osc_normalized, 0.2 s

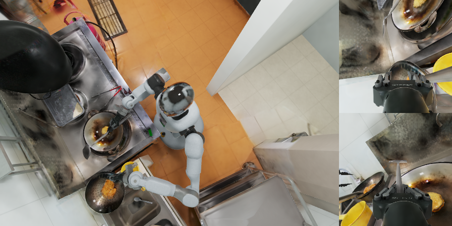R 483 -212 355, 92 29 -26, 14 -86 -49, 17. L 615 86 410, 64 -42 -64, -60 24 -76, 50. Camera 146 160 1754, -11 -16 -98, -82 57 0

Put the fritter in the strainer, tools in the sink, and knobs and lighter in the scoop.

[0.219, 0.240, 0.060, 0.082, -0.004, 0.000, 1.00, -0.045, -0.281, 0.013, 0.078, -0.212, -0.187, 0.01]
